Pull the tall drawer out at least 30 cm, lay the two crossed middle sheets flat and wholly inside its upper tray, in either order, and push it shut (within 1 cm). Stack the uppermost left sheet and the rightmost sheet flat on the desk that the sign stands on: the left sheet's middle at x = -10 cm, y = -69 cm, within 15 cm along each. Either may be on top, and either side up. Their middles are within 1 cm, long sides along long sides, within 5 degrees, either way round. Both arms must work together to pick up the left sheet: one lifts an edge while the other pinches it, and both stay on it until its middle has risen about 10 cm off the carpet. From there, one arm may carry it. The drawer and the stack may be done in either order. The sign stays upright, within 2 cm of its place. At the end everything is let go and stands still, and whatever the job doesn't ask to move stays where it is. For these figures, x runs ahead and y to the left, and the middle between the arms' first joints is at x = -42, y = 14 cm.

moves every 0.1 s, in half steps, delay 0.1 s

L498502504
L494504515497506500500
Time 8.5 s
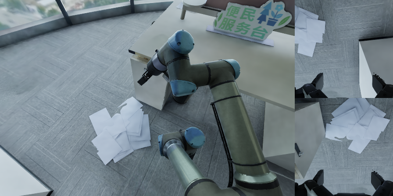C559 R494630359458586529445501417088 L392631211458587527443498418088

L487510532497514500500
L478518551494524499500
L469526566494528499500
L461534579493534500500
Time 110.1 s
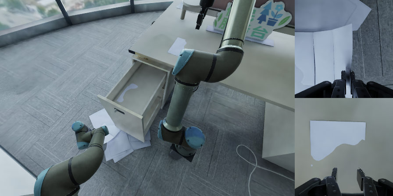C559 R582615450500600500548500588040 L371790320500600500442500418009

L478348397
L490404430
L498456467
L500488493
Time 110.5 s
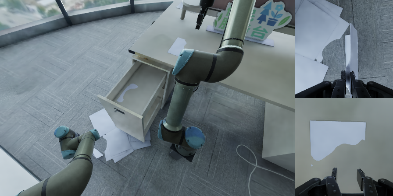C559 R582615450500600500548500588040 L368770305500600500442500418009

hold
hold
hold
L506492511
L512488519
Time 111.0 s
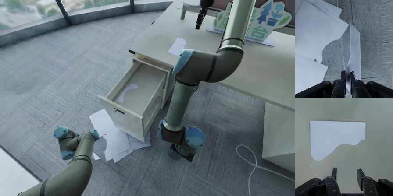C559 R582615450500600500548500588040 L368770305500600500442500418009

L518484527
L520484527
L520484527
L519484526
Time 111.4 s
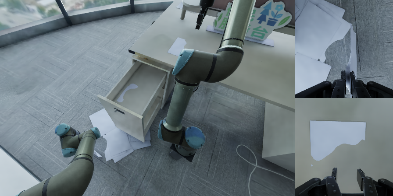C559 R582615450500600500548500588040 L371767310500600500442500418009

L516486525
L515486524
L512490519
L513486518
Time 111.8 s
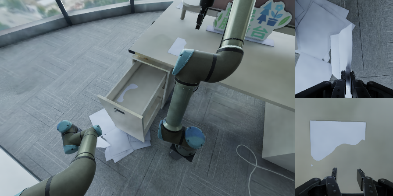C559 R582615450500600500548500588040 L374765313500600500442500418009

L514482519
L517476522
L510482517
L508482514
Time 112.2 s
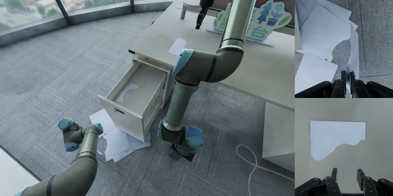C559 R582615450500600500548500588040 L376761317500600500442500418009

L507480510
L507474510
L507472510
L503482508
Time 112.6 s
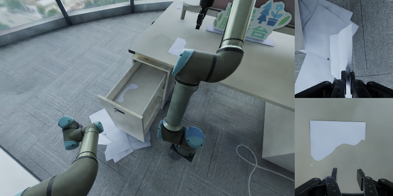C559 R582615450500600500548500588040 L377758318500600500442500418009

L504492505
hold
hold
hold
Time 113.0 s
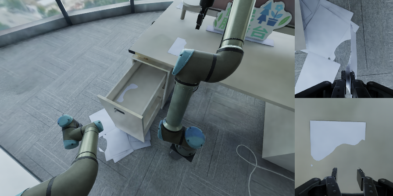C559 R582615450500600500548500588040 L377757318500600500442500418009

hold
hold
hold
L501498502498502501491
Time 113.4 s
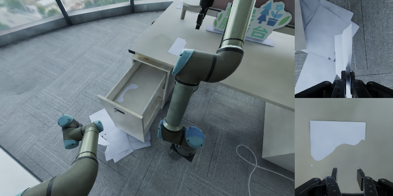C559 R582615450500600500548500588040 L377757319500600500442501418009

L501490504498506501491
L504478509500512500491
L506462515502518499491
L511450522502522499491
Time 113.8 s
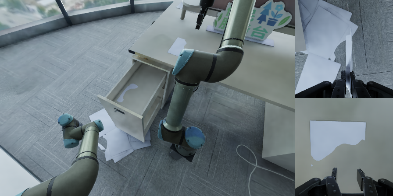C559 R582615450500600500548500588040 L378754320500600500437500422009

L514438525500528500491
L518428527503534500491
L520416530503540500491
L523406530503544500491
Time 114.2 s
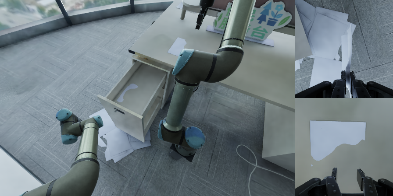C559 R582615450500600500548500588040 L381742324500600501423501436009

L528396531501548502491
L532388529503550500492
L535380526504554502491
L538374524504558502491
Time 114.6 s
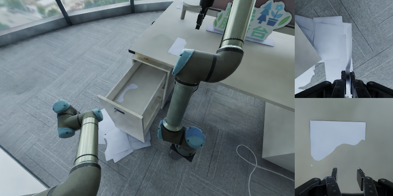C559 R582615450500600500548500588040 L386723329500600502407501462009

L544366519504562502491
L546362515504562502491
L549358508504564502492
L551354502504566502492
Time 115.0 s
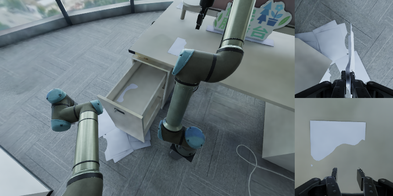C559 R582615450500600500548500588040 L394699332500600504400500500009

L555350494502568503491
L558350487502568503491
L560350480504568505491
L560352473505568504492
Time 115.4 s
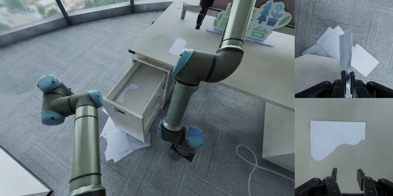C559 R582615450500600500548500588040 L404672330500600506409498541009

L562352466505570504491
L560356460505568504491
L560360453504568505492
L558366444504566505492
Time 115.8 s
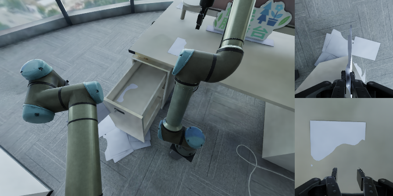C559 R582615450500600500548500588040 L415647323501600509434494575009

L557372440504564505492
L555380437505562504492
L551386435505560504492
L549394431505558504492
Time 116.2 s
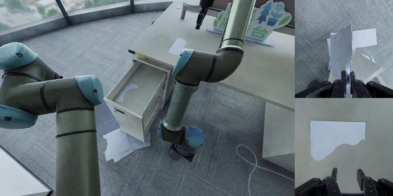C559 R582615450500600500548500588040 L425625312502599510469491594009

L546402431504554505491
L544412432504550505491
L538420434502546503492
L532428436502542503492
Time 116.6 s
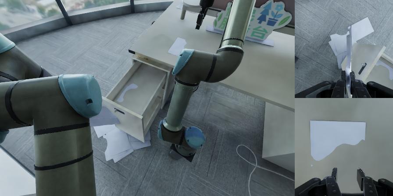C559 R582615450500600500548500588040 L433609300503599512500488599009

L529438441502538503491
L526446448502534503492
L521456454504528502492
L515464464503522500491
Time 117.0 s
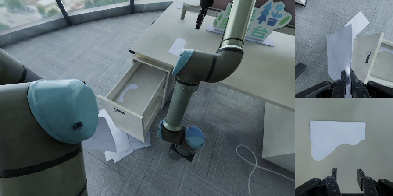C559 R582615450500600500548500588040 L437598291504599512522487597009

L512476473501516502491
L508486484501510502491
L504494492
L500498497
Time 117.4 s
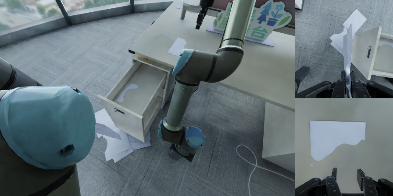C559 R582615450500600500548500588040 L439595287504599514529486595009

hold
hold
hold
hold
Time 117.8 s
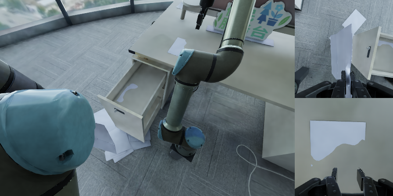C559 R582615450500600500548500588040 L439595287504599514529486595009

hold
hold
hold
L502498509
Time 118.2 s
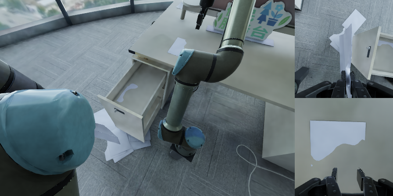C559 R582615450500600500548500588040 L439595287504599514529486595009

L508498537508500497492
L518494574515500494492
L528492614526502488491
L538486644532504486492
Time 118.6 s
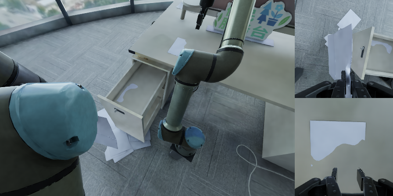C559 R582615450500600500548500588040 L441594298507597522529477593009

L545480664538506484492
L553472675542506483492
L560466677544508482491
L565462674546510481492
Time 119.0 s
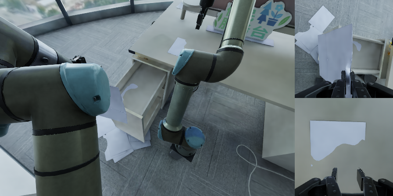C559 R582615450500600500548500588040 L450590329518587545529451582009

L566460663544512482492
L563460645542512483492
L562462626541512484492
L555466604536512485492
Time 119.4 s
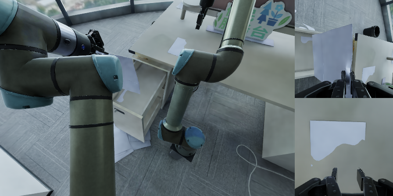C559 R582615450500600500548500588040 L461582356531569565528428564009

L548472581529512488492
L537478560521510492492
L524486535514506495492
L512494516506502498491
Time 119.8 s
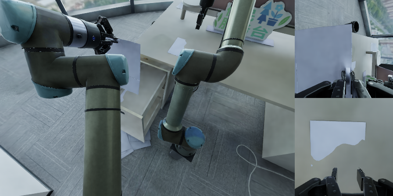C559 R582615450500600500548500588040 L468578368539557573527417550009

L505500504
hold
hold
hold
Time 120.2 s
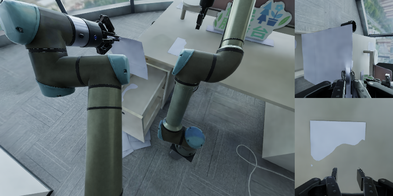C559 R582615450500600500548500588040 L469578368539556573527417549009

hold
hold
hold
L498514497497500500492
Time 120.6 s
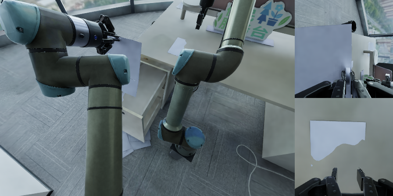C559 R582615450500600500548500588040 L469578368539556573527417549009

L487552490492500503492
L476606478484500509492
L463652460478500514492
L459682441474498515492
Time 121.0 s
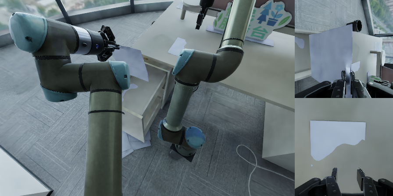C559 R582615450500600500548500588040 L466594365537564568530423556009

L457692425474500515492
L462682416475500514492
L470652423480502513492
L479598446486500508492
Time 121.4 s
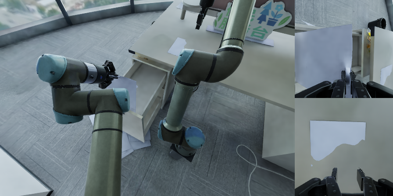C559 R582615450500600500548500588040 L459628351531577556536436568009

L488542474494500505492
L495508494
hold
hold
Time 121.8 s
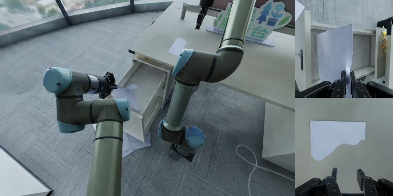C559 R582615450500600500548500588040 L458633348529579554537439570009

hold
hold
hold
hold
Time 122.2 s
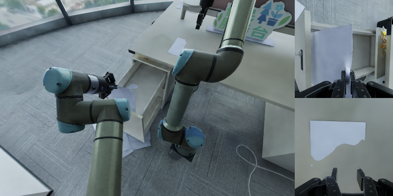C559 R582615450500600500548500588040 L458633348529579554537439570009

hold
L502504513
L513518548
L529540596
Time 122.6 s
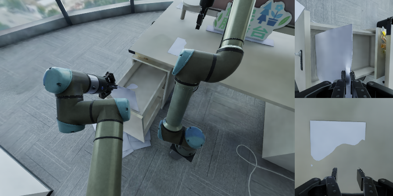C559 R582615450500600500548500588040 L459634350529579554538439570009

L550568640
L566594668
L582620683
L592638683
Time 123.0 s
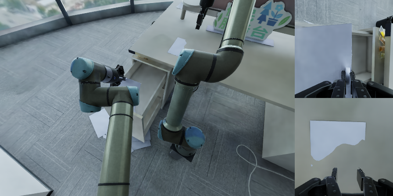C559 R582615450500600500548500588040 L469648378529579554538439569009

L601650672
L601656649
L594646619
L575620587
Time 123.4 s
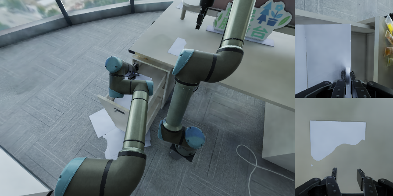C559 R582615450500600500548500588040 L487675406529579554538439570009

L548580551
L522540523
L505514506
L500504503
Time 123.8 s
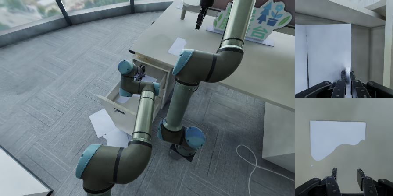C559 R582615450500600500548500588040 L493684412529579554538439570009

L500504500
L500504500
L500504500
hold
hold
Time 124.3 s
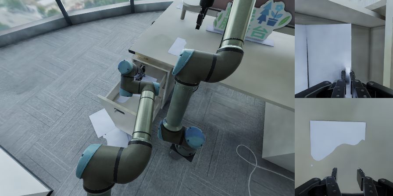C559 R582615450500600500548500588040 L493684412529579554538439570009

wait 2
L502512503
L503524508498500501492
L504532509497500502492
L504530509
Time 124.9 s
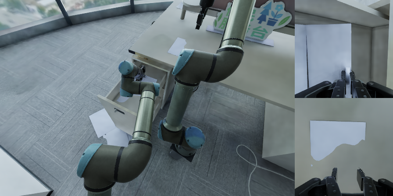C559 R582615450500600500548500588040 L493688413528580553538440570009

L506528508497502502492
L506526508497502502492
L506524508
L505522506496500501492
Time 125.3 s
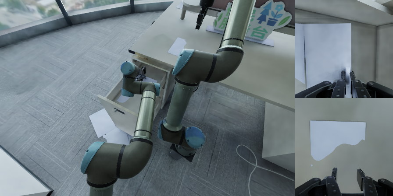C559 R582615450500600500548500588040 L494692415528581551539442571009

L502520506
L504518505
L504516505
L504514505498500501492
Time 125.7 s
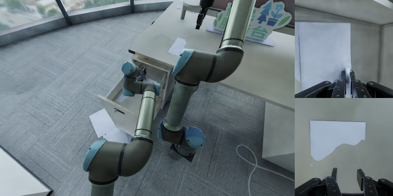C559 R582615450500600500548500588040 L495696416527582550539443572009

L504512505
L502512503
L502510503
L502508503498500501492
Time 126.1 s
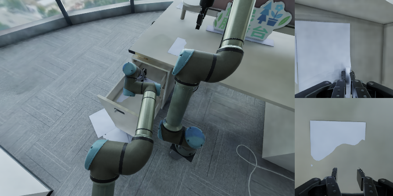C559 R582615450500600500548500588040 L495698416527583549539444573009

L502508503
L502508503
L501508502
L501506502
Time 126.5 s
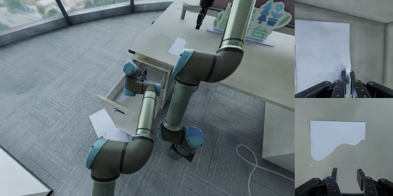C559 R582615450500600500548500588040 L495699417527583549540445573009

L501506502
L501506502
L501506502
L501504502498500501492
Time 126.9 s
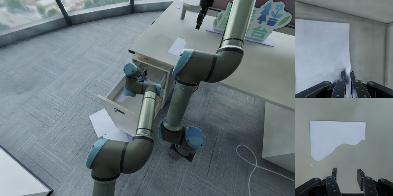C559 R582615450500600500548500588040 L495700417527583549540445573009

L502504503
L502506503
L501506502
L501506502
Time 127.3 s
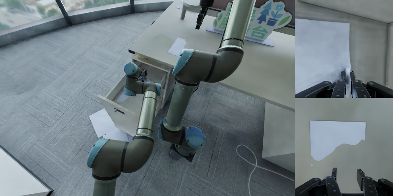C559 R582615450500600500548500588040 L496701417526584548540445574009

L501504502
L501506502
hold
hold
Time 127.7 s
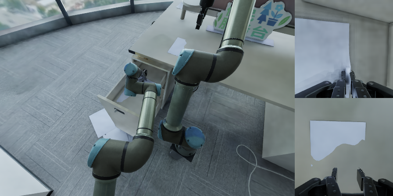C559 R582615450500600500548500588040 L496702418526584548540445574009

hold
hold
L502498499498500501521
L500500500498500501521
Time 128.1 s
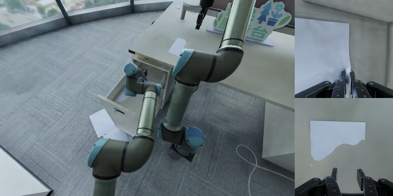C559 R582615450500600500548500588040 L496702418526584548540445574009

L500500500500500500521
L500502500500500500510
hold
L500494500
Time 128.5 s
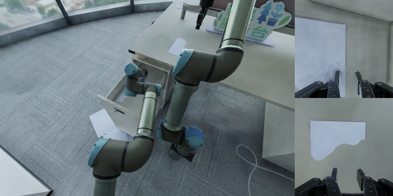C559 R582615450500600500548500588040 L496703418526584547540446574029

L498496501
hold
hold
hold
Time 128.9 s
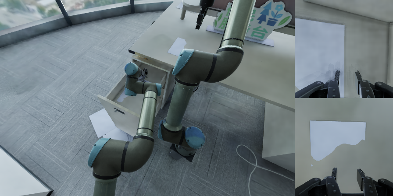C559 R582615450500600500548500588040 L496702418526584547540446574029

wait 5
L486492495
L448468481500500503500
L392432459496500505500
L336392428494498509500
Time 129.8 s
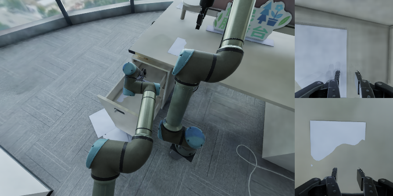C559 R582615450500600500548500588040 L488698415524585547541447574029

L290366392493498510500
L262346348492498513500
L339394391494500509500
L336390360493500508500
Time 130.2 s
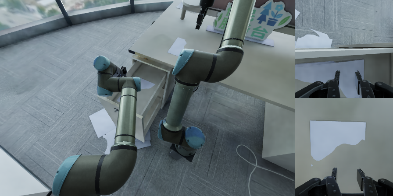C559 R582615450500600500548500588040 L450673393518589543543454577029

L320382315489500508500
L339394328492498506500
L354392305492498506500
L359398261489500506500
